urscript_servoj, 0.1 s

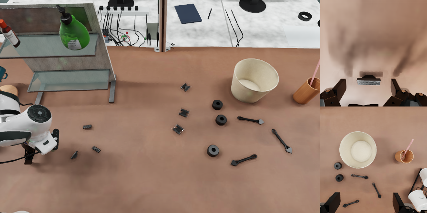R joints 0 -1 -1 -91 1 94 1, 569 -534 487, 8 0 -100, -3 -100 0, 89. L joints -2 10 -2 -159 61 143 16, 301 585 15, -10 51 -85, -98 -20 0, 80. Camera 14 2 887, 53 0 -85, 2 -100 1
servoj([-0.0047, -0.0195, -0.0164, -1.5808, 0.0097, 1.6351, 0.0224]) # right
rq_move(0) # right
servoj([-0.0408, 0.1699, -0.0373, -2.7764, 1.0687, 2.4916, 0.2730]) # left
rq_move(25) # left

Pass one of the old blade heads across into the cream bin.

rq_move(12) # right
rq_move(38) # left
